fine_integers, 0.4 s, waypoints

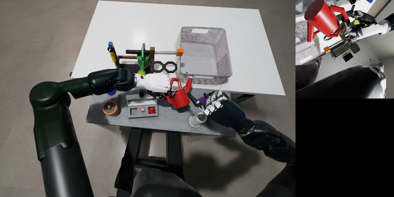R 367 -88 306, 72 57 -39, -29 77 57, 89, tips -14 58 175, -15 160 181, -23 96 122, -42 99 120, -60 102 115. L 386 1 192, -26 -50 -83, 34 -85 41, 12, tips -4 103 167, -6 138 177, 4 105 117, 24 109 118, 42 111 116. Camera 171 60 717, 36 6 -93, 13 -99 -1
36696,-8805,30610,13,20816,8504,8910,-1440,5815,17524,-1481,16008,18103,-2321,9592,12185,-4244,9931,11969,-6042,10169,11503,38582,125,19151,25888,3703,-4642,1175,-440,10301,16683,-567,13798,17704,436,10462,11653,2402,10901,11756,4196,11125,11613

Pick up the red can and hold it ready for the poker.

36565,-8573,30318,-112,20883,8565,9526,-1442,5847,17527,-1486,15974,18114,-2321,9592,12185,-4244,9931,11968,-6042,10169,11503,38438,184,22081,23180,4484,-7472,0,-439,10291,16687,-567,13802,17706,436,10462,11653,2402,10901,11756,4196,11125,11613
